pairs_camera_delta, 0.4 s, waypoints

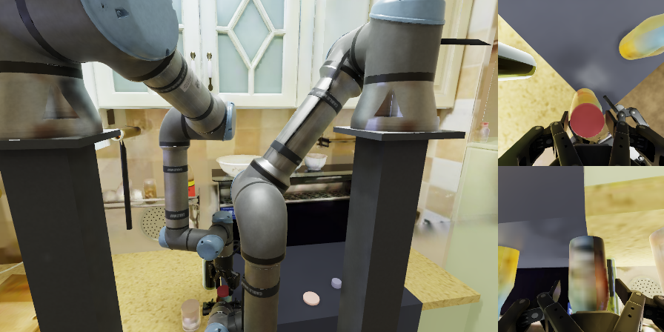R -99 536 962, -3 19 98, -100 1 -4, 88. L -97 489 955, 0 97 23, 82 13 -55, 63. Camera 815, 0 -97 -23

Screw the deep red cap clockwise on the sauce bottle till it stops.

R: position x=+2 y=+1 z=+2 rotation rx=+0.0 ry=+0.0 rz=-0.1 grip=-4 | L: position x=+0 y=+0 z=+0 rotation rx=+0.0 ry=-0.1 rz=+0.0 grip=+1
